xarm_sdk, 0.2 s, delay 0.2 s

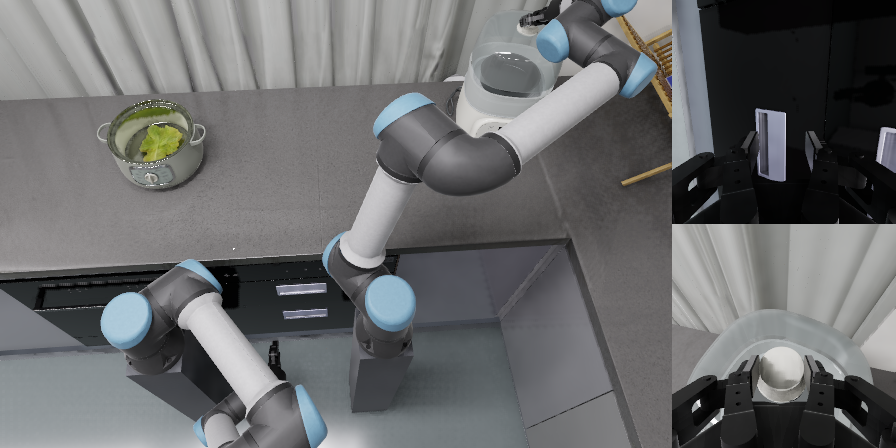R 618 -712 1121, 69 15 -70, 22 -98 1, 39. L 68 21 312, 87 0 -49, 49 0 87, 42. Camera -409 -144 1917, 51 -4 -86, -7 -100 0
right.set_servo_cartesian([618.0, -711.6, 1120.7, 179.2, -45.3, 13.4])
right.set_gripper_position(395)
left.set_servo_cartesian([68.1, 21.2, 312.0, 119.4, 0.3, 90.0])
left.set_gripper_position(420)

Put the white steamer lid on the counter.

right.set_servo_cartesian([619.2, -710.9, 1141.3, 179.5, -45.2, 13.3])
right.set_gripper_position(23)
left.set_servo_cartesian([64.8, 19.1, 313.0, 119.7, 0.4, 89.9])
left.set_gripper_position(421)
